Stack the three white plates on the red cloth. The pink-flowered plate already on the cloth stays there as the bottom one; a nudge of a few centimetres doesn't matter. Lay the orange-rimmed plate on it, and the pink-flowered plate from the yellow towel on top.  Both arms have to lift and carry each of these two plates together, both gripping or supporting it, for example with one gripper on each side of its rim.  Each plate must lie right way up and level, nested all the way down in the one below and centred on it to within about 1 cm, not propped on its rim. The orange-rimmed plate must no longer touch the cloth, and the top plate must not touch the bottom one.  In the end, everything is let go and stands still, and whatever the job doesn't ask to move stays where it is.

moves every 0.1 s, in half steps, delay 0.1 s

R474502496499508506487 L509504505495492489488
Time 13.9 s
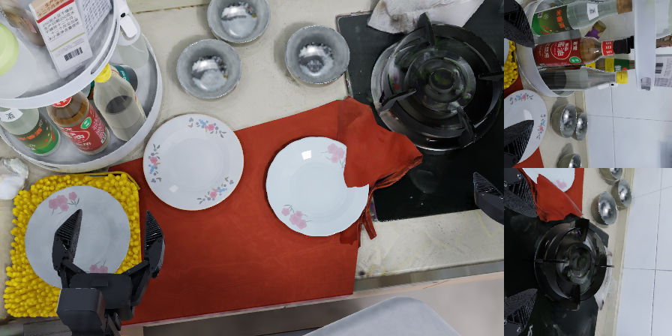C574 R595725322467560573592502540092e598714203 L453723304501527596600503499092e462699156

R447506490498516512487 L517506508491484480488
R421508489499518518479 L528504516490480472479e518528531
R415514486499520520484 L530508518486476468484e521534539
R415520484497520520480 L532514519486478468479
R426526479495522520486 L529512520489476466485
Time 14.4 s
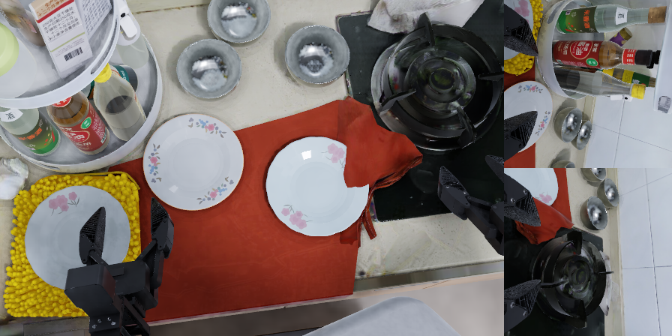C574 R581727320471556577596514525069e589714198 L457728306491539592597482517071e467704162

R430528480495524520480e511468433 L526520516487474466480e509532548
R434536479496522518485e507468436 L522524515484476467485e489530547
R434542479494518517480 L520528515484478469480
R434544479494516517486 L518528515486476470485
R438538483496514516480e499480467 L520530513485474466480e490520541
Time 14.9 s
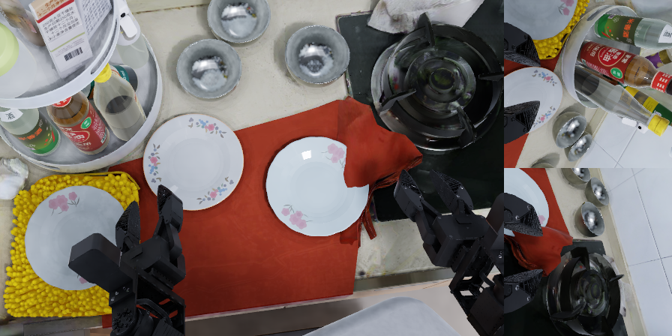C574 R564734318480553582595530504039e589707184 L464735309485556581578457545041e471712175

R442542482496514514486e502482474 L520534513485476466485e486518540
R448542485496512514491 L516534512484478469490
R450544483494510513500 L517536508484476469500
R461538488496512512500e499494492 L515534510484474467500e493512535
R467540489497512510500e505496497 L513538506485476466500e487512535
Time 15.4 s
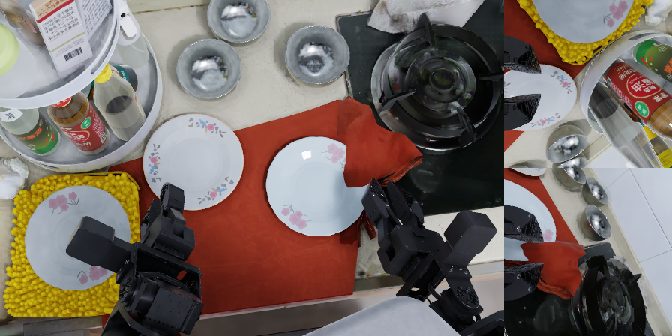C574 R554742315484552584591540492026e587704179 L467743311486571569553446566026e472715183

R477528491497504506500 L505522505492488483500
R487514492 L502508502
R498502498
R498502498
hold
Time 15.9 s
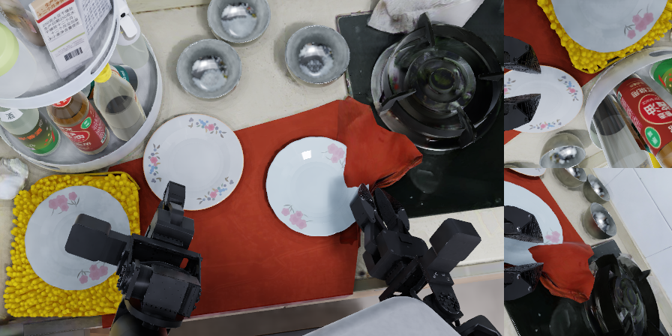C574 R551746314485553584590543489026e588704179 L469746311489575565541444572026e469717187

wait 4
R498516500
R500532500
R500540500e533504513 Le461500503
R500540500e544506518 Le447500503
R492532501
R486520502
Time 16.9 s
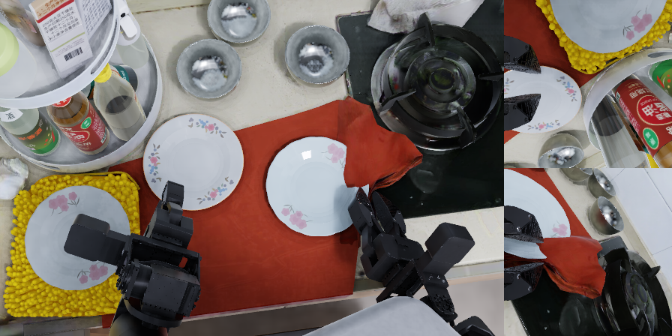C574 R551753314485553584590543489026e593705181 L468746311489575565541444572026e464717187

R481506503e525508522 Le461498507
R477498503e533510525 Le446496509
R472498498
R470498498
R474500498e519508523 Le467496507
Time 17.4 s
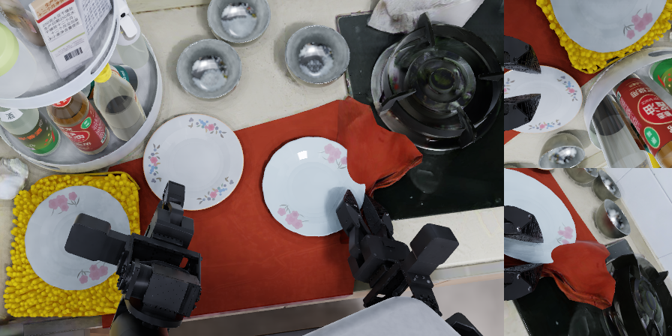C574 R546755314485553583590542489026e597706185 L469746311489575565541444572026e456716188

R476498499e530510529 Le460496511
R482498499
R488498500
R500496502e527502520
R506492501e537500521 Le477496507
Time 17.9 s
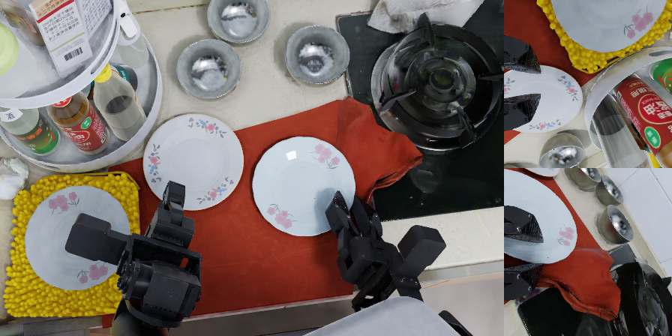C574 R542755313485553584590543489026e601707189 L469746311489575565541444572026e451715189

R502474502500490500500 Le473496508
R496456501498482502500
R483442520500472502500
R465440533499466504500
R449450547501464504500
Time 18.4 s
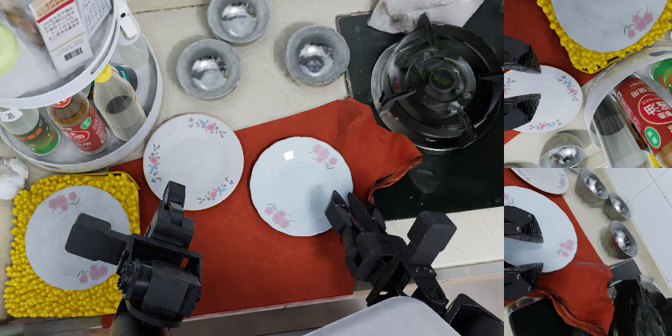C574 R539748313470556577590544502026e612707197 L469746311489575565541444572026e448715190

R438464556501462504500
R431478557499460504500 Le485498506
R433482561500460502500 Le485498506
R431486561500460502500
R429488559499460504500
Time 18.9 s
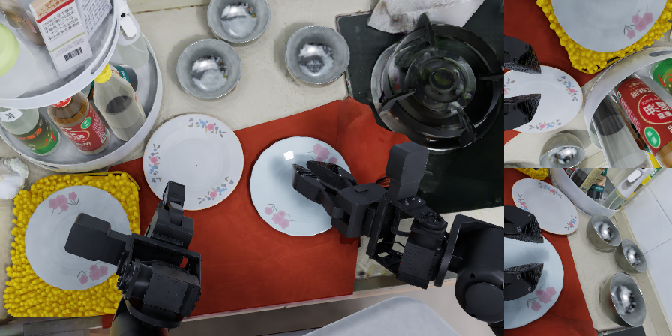C574 R519743325440556557579549536026e613710228 L469746311489575565541444572026e446715190

R428494554499460504500e467494623
R428496554497460504500e458484623
R424496554497460506500
R425498556497460504500
R430506551498462502500
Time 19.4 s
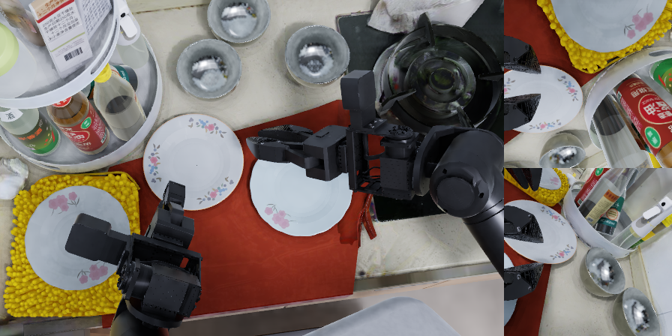C574 R501743336422554530560554559026e606706255 L469746311489575565541444572026e446715190

R430506549500464502500
R444510541500470500500
R455512532498476500500
R477508519500488500500
R493502509
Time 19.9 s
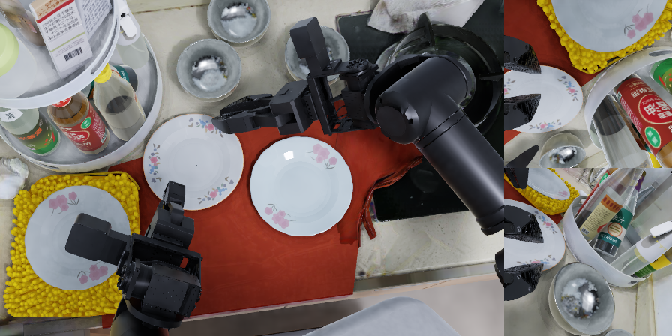C574 R487745344415552507541557572026e593695277 L469746311489575565541444572026e446715190

hold
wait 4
R504514503 L496516497
R507530507 L493532493
R504544499 L495546493
R495548489 L498550502
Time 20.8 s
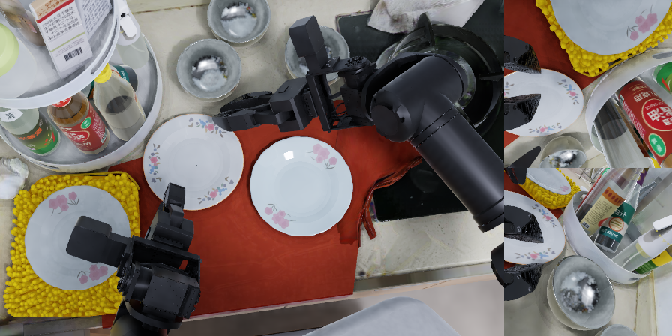C574 R488749346415552507541556572026e591694278 L468750311490575565541444572026e446714189

R492540485 L503540507
R494530483 L507528507
R497514492498500500491 L505510505500500498492
R500508498498498500491 L502504498500500498492
R500504500500498500485 L501504496500500500486
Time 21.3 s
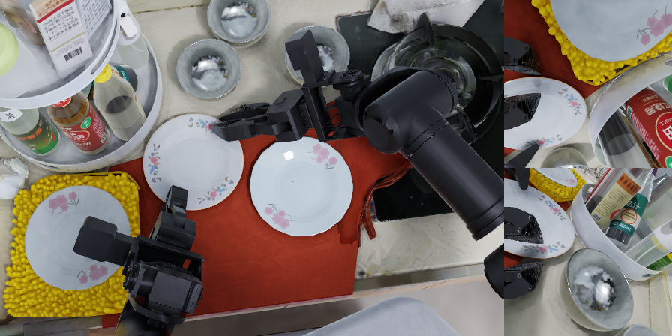C574 R487756344415553506540556572022e590696277 L469757312490575565541444572022e447714189

R501500504500500500489 L499504496500498500489e488496500
R500500500500500500483 L499502496500500500483e488496502
R500500500500500500488 L502502498500502500488
R500500500500500500489 L500500498500500500488
R500500500500500500489 L500500498498500500488
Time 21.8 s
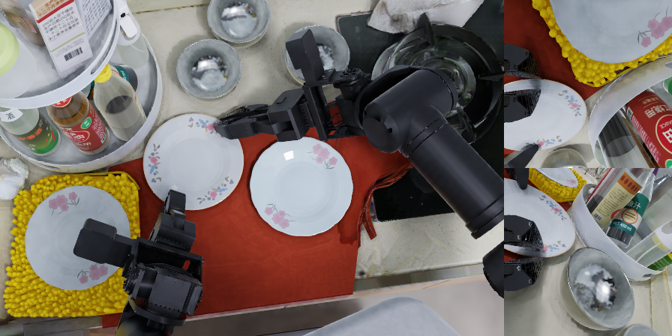C574 R487756344415553506540557572011e590696277 L468757312489575565541444572013e446714189

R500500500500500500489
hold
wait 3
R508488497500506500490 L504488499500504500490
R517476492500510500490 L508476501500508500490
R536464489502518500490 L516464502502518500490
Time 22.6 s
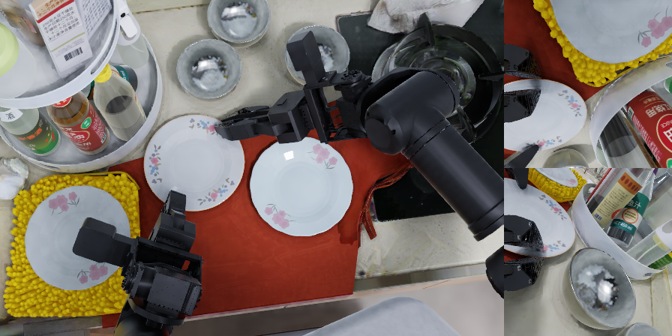C574 R488756344416553508542557571011e592697275 L469756311491576564542445572013e444714190

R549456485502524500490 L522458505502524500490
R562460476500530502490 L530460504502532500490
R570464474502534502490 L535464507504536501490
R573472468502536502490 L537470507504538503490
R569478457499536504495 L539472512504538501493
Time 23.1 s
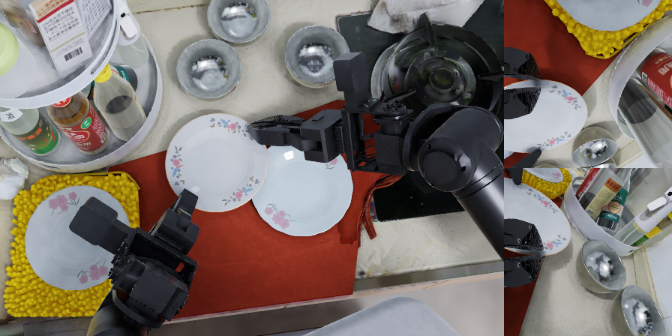C574 R504747340421554530560555558002e606705258 L477749311508577564559445559004e434710194

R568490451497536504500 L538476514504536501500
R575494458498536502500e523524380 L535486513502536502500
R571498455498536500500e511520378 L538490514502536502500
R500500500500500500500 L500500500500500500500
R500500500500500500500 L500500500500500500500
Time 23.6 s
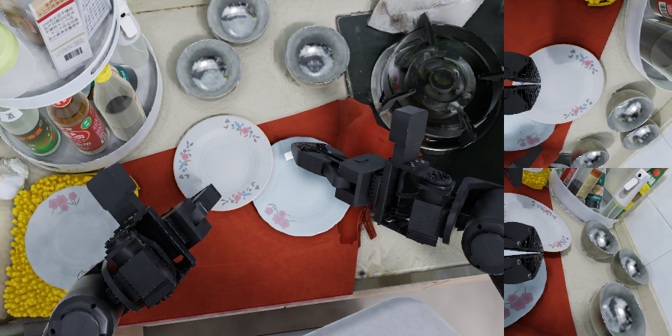C574 R519744331432553550573556539000e614711233 L486745313525576560573444539000e425706204

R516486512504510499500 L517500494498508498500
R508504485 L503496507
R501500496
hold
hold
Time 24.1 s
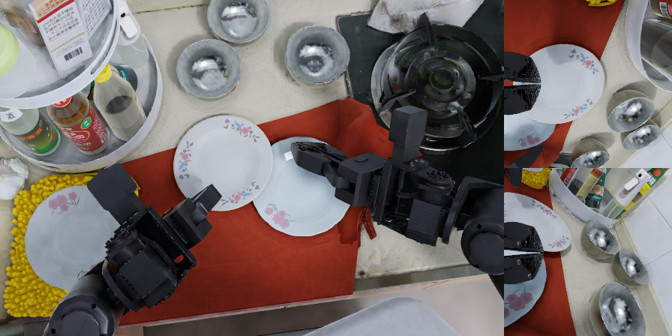C574 R519744331433553552574555538000e613710235 L487745313527576559574444538000e425707203

R482494510496486497526 L492500501498486498526
R463490521493472495526 L486500500497474493526
R454484538495466493521 L491498495495468491522
R452488540495464493508 L487498494495464491509
R448492537495464493500 L491496493495462489500
R448494539495464491500 L491500491493464489500
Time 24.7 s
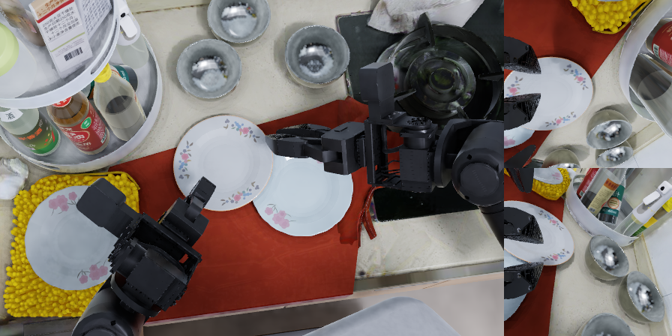C574 R509743336425559529564555553024e609705256 L482745313514577562558443558025e433711199

R455502532495468491500 L495502493495468489500
R464506529497472493500 L494502497497472492500
R480508513497484495500 L501502496497486493500
R495502505 L505500497
hold
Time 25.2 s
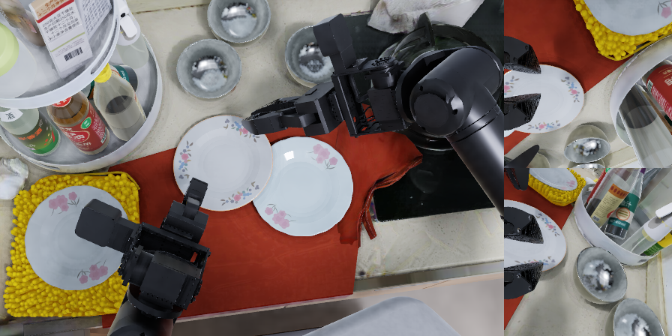C574 R501743342423563510554554565024e600694276 L480746312505579561541442571026e444715195

hold
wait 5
R503516507 L499514496
R506530515502500498500 L495528493
R503544508 L497546495
R497548495 L499552504
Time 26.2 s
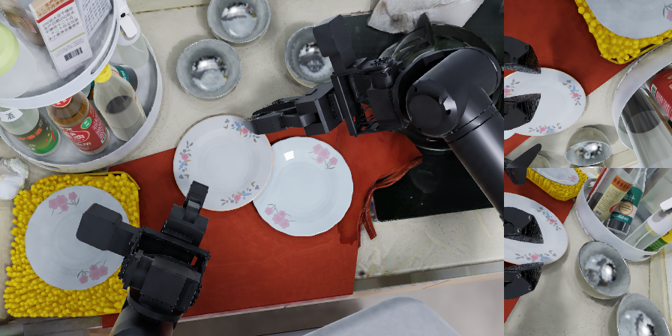C574 R501747344424564511554554565024e599694276 L480749311506579562540442571026e444715194

R494540487 L505542505
R492530485 L509530505
R495514493502498500492 L505514505500498500492
R500506498502498500492 L502506502500498500492
R502502500500500500486 L500502500500500500486
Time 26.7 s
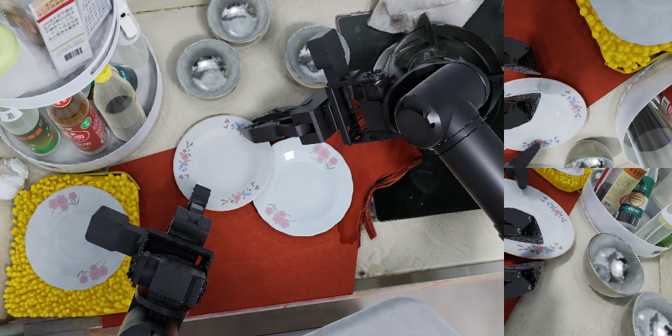C574 R500755342424564510554553566019e599696275 L480756312504579561539442572021e445715193

R506502503500500500490 L498502498500502500489
R504502503500500500484 L500502498500502500483
R502500500500500500486 L500500500502500500487
R500500500500500500487 L500500500502500500488
R500500500500500500487 L500500500500500500489
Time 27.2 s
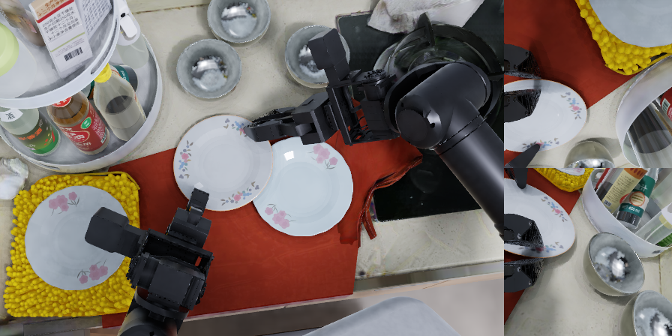C574 R501755343424564510554553566013e599696275 L480757312505579561539442572013e445715193

L502498502500500500489
L502498502
L500500502
L500500502
hold
R508490497500506500490 L504488503500506500490
R515480492502510502490 L508478501502510502490
R531470484503518505490 L514466504503520505490
R546468478501526504490 L522464503503528505490
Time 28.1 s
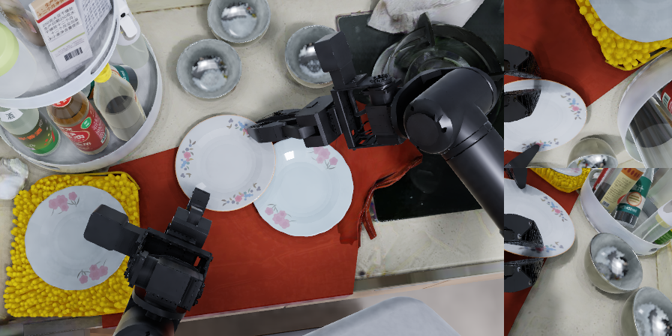C574 R503752341425564515557553563013e602698271 L481754311507579561543442570013e443714194

R554472473503530507490 L525466506503532505490
R559476470503534507490 L530472504505536505490
R559484466503536507490 L531478506505538505490
R560486464503534507490 L533480507505536505490
R560492462503534505490e519528379 L535486507505536505490
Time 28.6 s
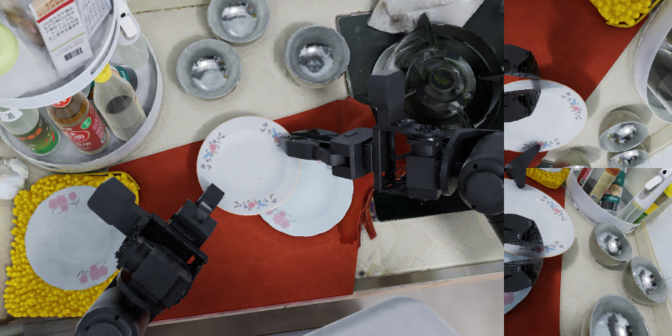C574 R517746335430560538571554546013e613707248 L488748312522578559563443553013e432711201

R558496460503536505490e509522376 L537490507505536505490
R556500459503536505490 L535494509505536505490
R554502459503534505490 L539496510506538503490
R553506457504534503490 L539500510506538503490
R551512455504536503490 L539504510505536505490
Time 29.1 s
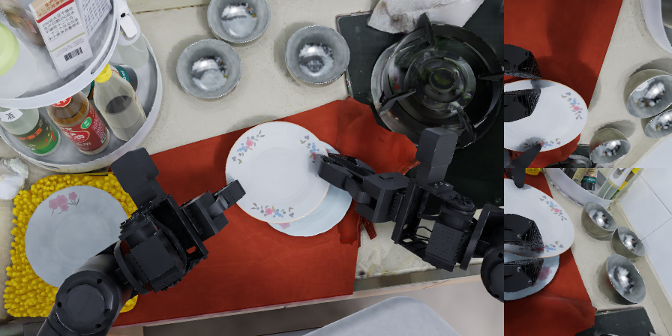C574 R532745326444556561580555524013e616710219 L497747314538576552578443527012e426707212

R544518458504532503490 L539512508506532503490
R538524461502528502490 L537516507504530501490
R522524473500518502490 L523518505502520502490
R508522483500508502490 L512518504502510502490
R501512492 L506510503
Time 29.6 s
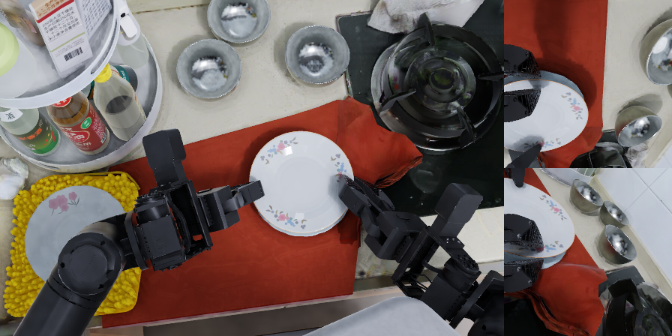C574 R542749319459553575583556506013e612707197 L505750315548576545583444506012e425705222

R497506493
R496500497 L499498504
R496500497 L499498504
R496500497
R496500497
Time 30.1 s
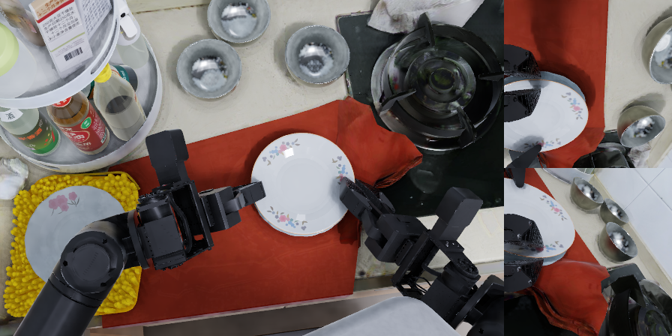C574 R543750319460553575583556505013e612707196 L505752315548576544583444505012e425705222

R496500497
R496500497
R496500497
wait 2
R496502497 L500500500
R496504497 L500502500
R498506498500500500514 L498502500500500498514
R500506498
R504502499 L499500496498500500505
R513496508500502500496 L495502493
R515492508 L495498495500500502504
